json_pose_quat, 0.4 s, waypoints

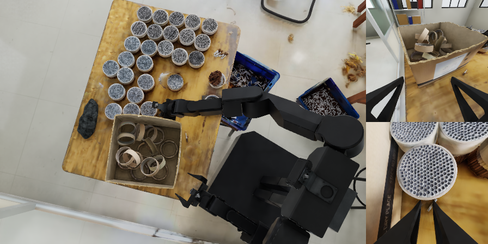R 642 1 18, 51 29 -81, 39 -92 -8, 23. L 366 231 137, 93 1 -37, 0 -100 -1, 99. Camera 405 178 1413, 9 -14 -99, -85 -53 0
{"right": {"position": [0.642, 0.001, 0.018], "rotation": [0.100, -0.934, -0.178, -0.294], "gripper": 0.023}, "left": {"position": [0.366, 0.231, 0.137], "rotation": [0.004, -0.826, 0.000, -0.563], "gripper": 0.099}}

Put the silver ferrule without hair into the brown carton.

{"right": {"position": [0.642, -0.004, 0.020], "rotation": [0.094, -0.936, -0.177, -0.288], "gripper": 0.024}, "left": {"position": [0.367, 0.229, 0.139]}}
